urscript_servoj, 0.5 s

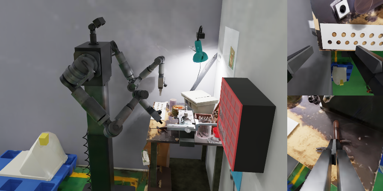R joints 134 -81 -136 -97 25 84 25, 470 -65 68, 54 30 -79, 47 -88 -2, 0. L joints -116 -87 106 -110 -13 135 -22, 449 422 120, -1 1 -100, -1 -100 -1, 80. Camera 516 -1714 871, -10 93 -34, 99 10 0
servoj([2.3449, -1.4127, -2.3806, -1.6931, 0.4437, 1.4744, 0.4419]) # right
rq_move(255) # right
servoj([-2.0172, -1.5162, 1.8466, -1.9265, -0.2235, 2.3519, -0.3787]) # left
rq_move(0) # left

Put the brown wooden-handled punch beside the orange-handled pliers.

servoj([2.3965, -1.3589, -2.4656, -1.6998, 0.4767, 1.3952, 0.5003]) # right
rq_move(134) # right
